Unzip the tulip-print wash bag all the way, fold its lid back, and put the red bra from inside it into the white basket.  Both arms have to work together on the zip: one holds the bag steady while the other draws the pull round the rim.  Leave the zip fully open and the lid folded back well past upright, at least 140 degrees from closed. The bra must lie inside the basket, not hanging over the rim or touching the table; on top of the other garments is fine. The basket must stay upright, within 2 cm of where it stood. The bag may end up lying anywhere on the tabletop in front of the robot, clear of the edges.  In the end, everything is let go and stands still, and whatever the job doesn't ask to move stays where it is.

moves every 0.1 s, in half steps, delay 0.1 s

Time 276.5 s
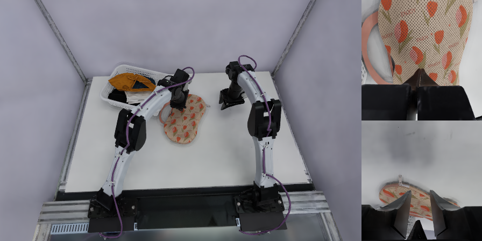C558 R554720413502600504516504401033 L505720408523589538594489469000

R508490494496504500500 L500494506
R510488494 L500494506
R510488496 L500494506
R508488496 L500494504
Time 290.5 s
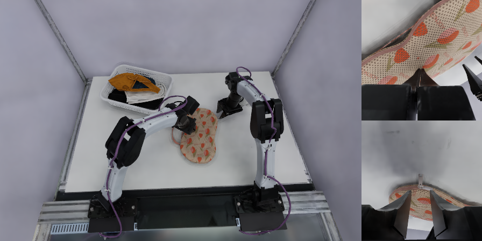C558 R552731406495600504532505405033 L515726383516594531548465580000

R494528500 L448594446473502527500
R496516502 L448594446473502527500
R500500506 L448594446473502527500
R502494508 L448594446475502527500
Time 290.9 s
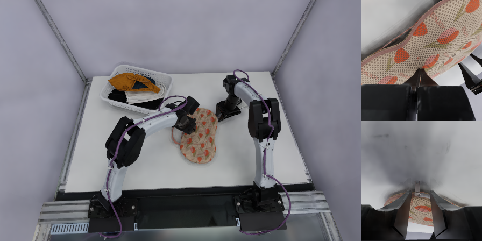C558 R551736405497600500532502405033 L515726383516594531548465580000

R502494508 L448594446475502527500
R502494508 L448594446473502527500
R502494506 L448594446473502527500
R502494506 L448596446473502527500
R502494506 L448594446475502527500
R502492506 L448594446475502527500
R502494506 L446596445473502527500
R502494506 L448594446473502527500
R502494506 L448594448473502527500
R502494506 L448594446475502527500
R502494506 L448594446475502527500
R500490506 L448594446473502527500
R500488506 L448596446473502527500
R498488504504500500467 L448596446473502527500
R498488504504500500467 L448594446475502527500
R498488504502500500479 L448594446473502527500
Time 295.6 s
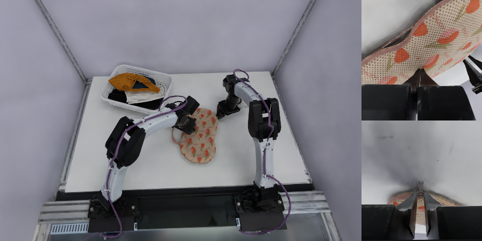C558 R551736407497600502532503405011 L515726383516594531548465580000

R491518530502458494490 L446594447475502529500
R487518531504450494490 L446596447475502529500
R485518527504444494490 L446596447475502529500
R483520523506442492490 L446594447475502529500
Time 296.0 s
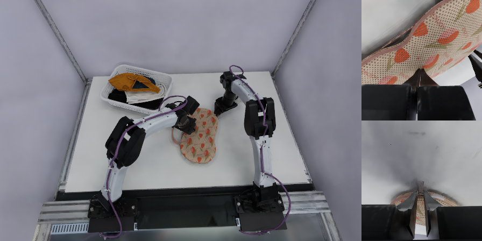C558 R548736412497600504545505411011 L515726383516594531548465580000

R483520519508440492490 L446594447475502529500
R483522515510440492490 L446594447475502529500
R481522513512438493490 L446594447475502529500
R475524513514438493490 L446594447475502529500
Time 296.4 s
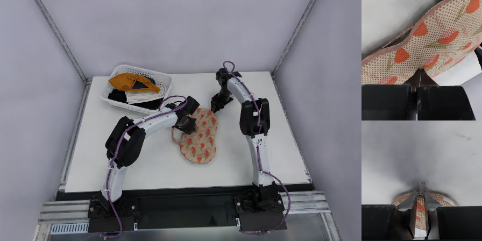C558 R543735417496599510566510425011 L515726383516594531548465580000

R469524513516438495490 L446594447475502529500
R463526512516438495490 L446594447475502529500
R461526510516436497490 L446594447475502529500
R462528506512438497490 L446594447475502529500
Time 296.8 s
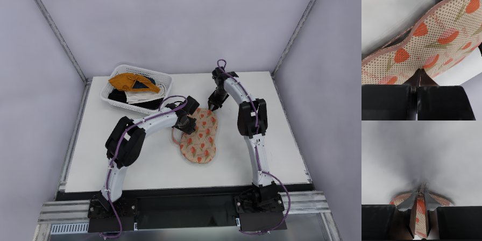C558 R539735419495598518579515441011 L515726383516594531548465580000

R462528500510440496490 L446594447475502529500
R466530496506446496490 L446594447475502529500
R476530491502458496490 L446594447475502529500
R480530489500462496490 L446594447475502529500
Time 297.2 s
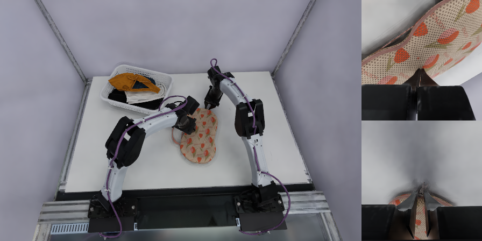C558 R534735422491597525590518460011 L515726383516594531548465580000

R481530487500464498490 L446594447475502529500
R479532487500462498490 L446594447475502529500
R475532485500460498490 L446594447475502529500
R479532485498466498490 L446594447475502529500
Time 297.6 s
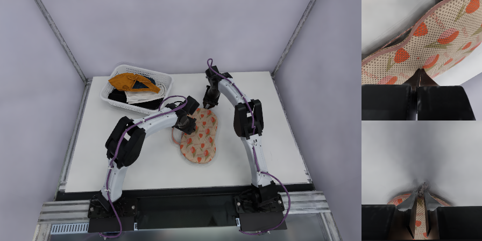C558 R532735422490596527594518470011 L515726383516594531548465580000

R485534483496474498490 L446594447475502529500
R489534481494480500490 L446594447475502529500
R493534482492484500490 L446594447475502529500
R493534482492486500490 L446594447475502529500
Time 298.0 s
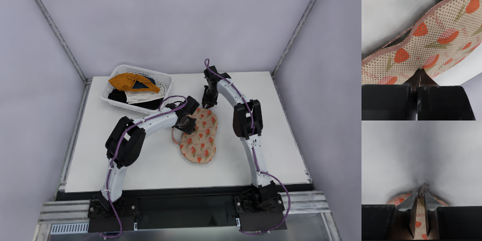C558 R531735423489595529596518478011 L515726383516594531548465580000

R493534480492486500490 L446594447475502529500
R493534480492486500490 L446594447475502529500
R493534482492488500490 L446594447475502529500
R493534480492488500490 L446594447475502529500
R493534480492488500490 L446594447475502529500
R493534480492488500490 L446596447475502529500
R493534480492488500490 L446594447475502529500
R493534480492488500490 L446594447475502529500
R495532480490490500490 L446594447475502529500
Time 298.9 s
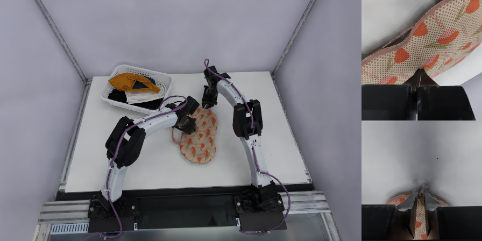C558 R530735423488595529596519480011 L515726383516594531548465580000

R497532480490492500490 L446594447475502529500
R499532480490492498490 L446594447475502527500
R499532480490492498490 L446594447475502527500
R487534481494478498490 L446594447475502529500
R473534481498464496490 L448594446475502529500
R461536480502452494490 L446594445475502529500
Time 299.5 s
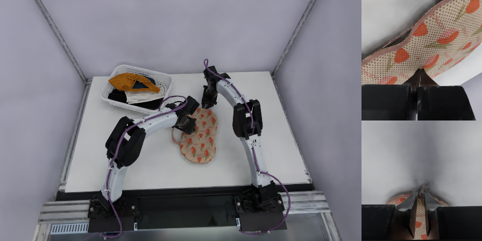C558 R529735423487594530597519484011 L515726383516594531548465580000

R455536478502446492490 L446594447475502527500
R453536474502442492490 L446594447475502527500
R453538470502442492490 L446594447475502529500
R454540464500440492490 L446594445475502529500
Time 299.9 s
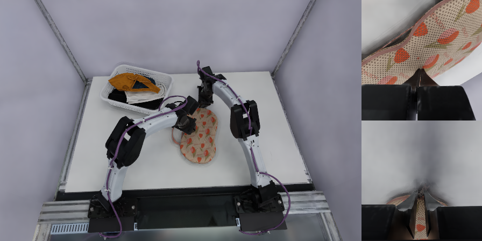C558 R523734423483592534599517504011 L515726383516594531548465580000

R456540460498440492490 L446594445475502529500
R460542456496440492490 L446594447475502527500
R462542452494440490490 L446594447475502527500
R466542450494440490490 L446594447475502527500
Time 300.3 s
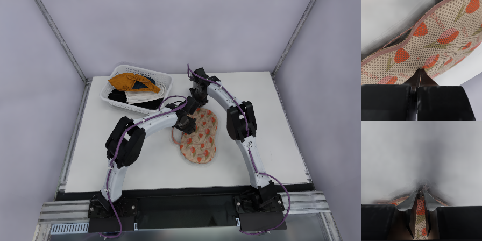C558 R514734421476590536594513532011 L515726383516594531548465580000

R472544449495440488490 L446594445475502529500
R477544445490440492490 L448594446475502527500
R479544445490440496490 L446594445475502527500
R485544443486444497490 L446594447475502527500
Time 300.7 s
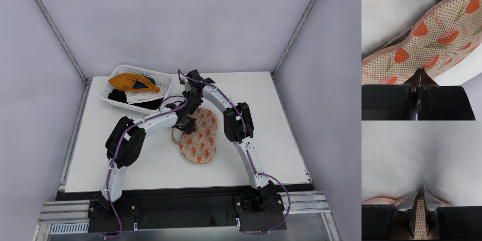C558 R507734417468589532584510554011 L515726383516594531548465580000

R491544443484450499490 L446594447475502527500
R497544446482456499490 L446594445475502529500
R504544452482466499490 L446594445475502527500
R506544452482470499490 L446594445475502527500
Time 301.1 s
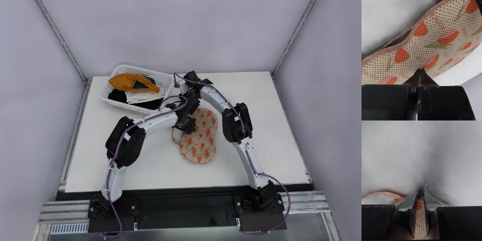C558 R504734414462588527573511567011 L515726383516594531548465580000

R506544450482472497490 L446594447475502529500
R504544448480472499490 L446594447475502529500
R507544446480472499490 L446594447475502527500
R508544448480476497490 L446594447475502527500
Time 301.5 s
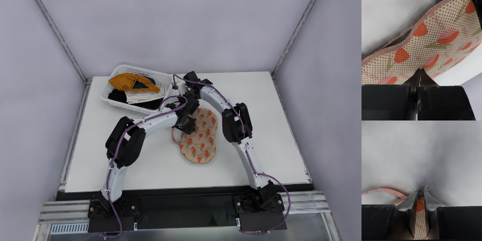C558 R503734413457587523566513574011 L515726383516594531548465580000

R510544450480482495490 L446594447475502527500
R514544455480486495490 L446594445475502527500
R516544457480490493490 L446594445475502527500
R518544459478492493490 L446594445475502529500
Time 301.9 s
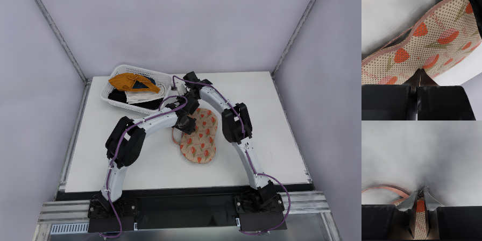C558 R502734411454586521561513578011 L515726383516594531548465580000

R518544459478494493490 L446594445475502527500
R518544461480494493490 L446594447475502527500
R518542461480494493490 L446594445475502527500
R518544461480494493490 L446594445475502527500
R518544461480494493490 L446594445475502527500
R518544461480494493490 L446594445475502529500
R518544461480494493490 L446594445475502527500
R518544461480494493490 L446594445475502527500
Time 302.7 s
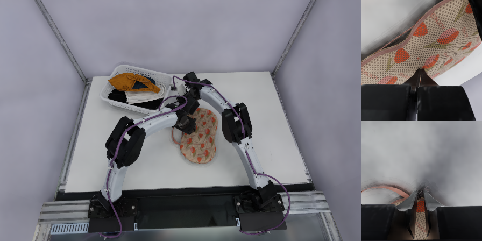C558 R501734411454586520560514579011 L515726383516594531548465580000

R518542463480496493490 L446594445475502529500
R520542465480498491490 L446594445475502527500
R520542465480498491490 L446594445475502527500
R509520482490500496490 L446594445475502527500
